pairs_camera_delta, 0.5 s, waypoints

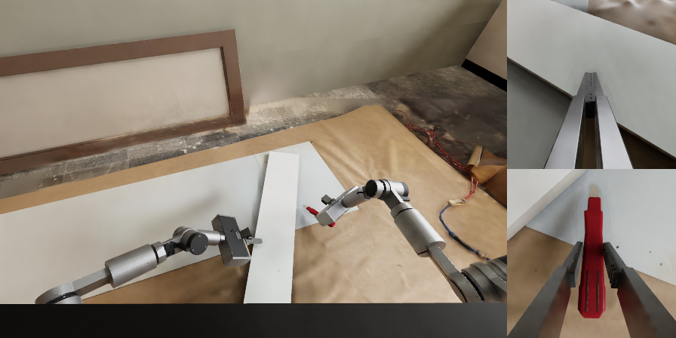R 260 178 931, -22 40 89, 78 -48 41, 22. L 19 260 870, 69 25 68, 36 70 -62, 0. Base. Camera 865, 0 -66 -75

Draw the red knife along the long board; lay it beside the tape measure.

R: position x=-11 y=+0 z=+3 rotation rx=+0.1 ry=-0.3 rz=-0.1 grip=-22 | L: position x=+0 y=+4 z=+1 rotation rx=-0.2 ry=+0.1 rz=+0.2 | base forward=+0 left=+0 turn_left=+0.0
